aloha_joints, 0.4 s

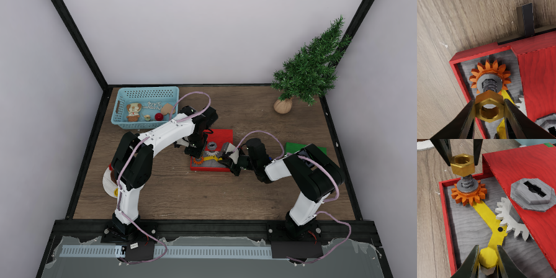R joints 29 99 27 37 -34 -21, 279 -41 50, 33 82 -47, 93 -37 0, 15. L joints -40 116 95 -69 1 -113, 290 55 86, -1 0 -100, 95 -30 -1, 24. Camera -168 -8 952, 52 2 -85, 0 -100 -2
[-0.706, 2.021, 1.654, -1.196, 0.017, -1.965, 0.26, 0.508, 1.722, 0.477, 0.654, -0.590, -0.371, 0.16]

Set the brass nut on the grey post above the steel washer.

[-0.707, 2.031, 1.653, -1.195, 0.010, -1.975, 0.22, 0.508, 1.722, 0.477, 0.654, -0.590, -0.371, 0.12]
